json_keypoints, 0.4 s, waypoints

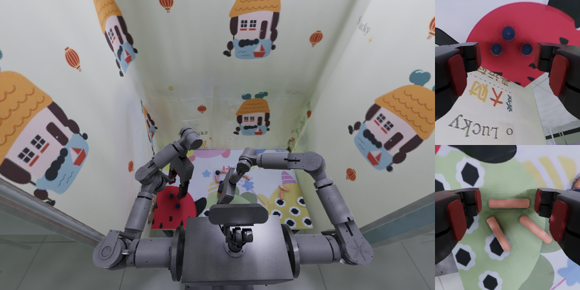R 355 40 45, 6 25 -97, 97 -24 0, 106. L 403 306 119, -18 24 -95, -83 -55 2, 106. Camera -124 56 1162, 65 -1 -76, -2 -100 0
{"right": {"points": [347.2, 10.4, 160.7, 293.6, 55.1, 44.6, 416.0, 25.4, 44.9]}, "left": {"points": [425.4, 276.3, 233.2, 351.0, 270.9, 120.1, 455.9, 340.6, 117.9]}}

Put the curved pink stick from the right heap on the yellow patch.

{"right": {"points": [343.7, 10.4, 196.2, 290.5, 55.7, 80.1, 413.0, 26.3, 80.8]}, "left": {"points": [425.5, 276.4, 233.3, 351.2, 271.0, 120.2, 456.0, 340.7, 118.0]}}
